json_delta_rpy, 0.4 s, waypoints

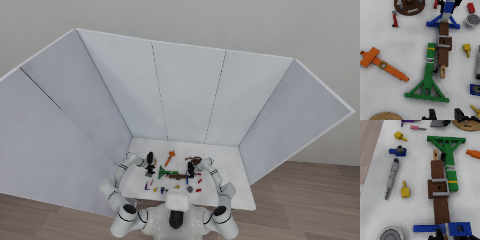R 348 -92 70, 0 39 -92, 100 0 0, 24. L 365 215 144, 4 -34 -94, -99 -11 0, 37. Camera -51 -41 1334, 63 2 -77, 2 -100 -2

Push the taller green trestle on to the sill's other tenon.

{"right": {"position": {"x": 0.0, "y": -0.2, "z": -0.2}, "rotation": {"roll": -0.1, "pitch": 0.0, "yaw": 2.4}, "grip": 0.00}, "left": {"position": {"x": 1.3, "y": -29.4, "z": 0.8}, "rotation": {"roll": 6.9, "pitch": -1.6, "yaw": -1.4}, "grip": 0.60}}
